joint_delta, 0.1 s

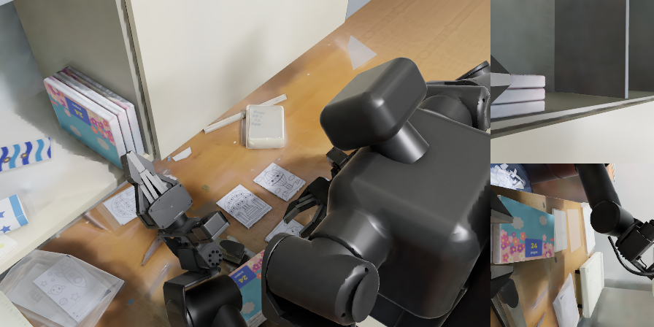R joints 20 -70 35 -142 -25 1 15, 182 -23 141, 19 94 -29, 98 -20 0, 45. L joints 17 23 -4 -135 4 -25 21, 368 236 438, 67 1 74, 1 -100 0, 0. Camera -114 528 986, 43 -54 -72, -78 -63 0

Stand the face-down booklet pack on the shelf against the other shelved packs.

R500500500500500500500501 L575505525474499461503500
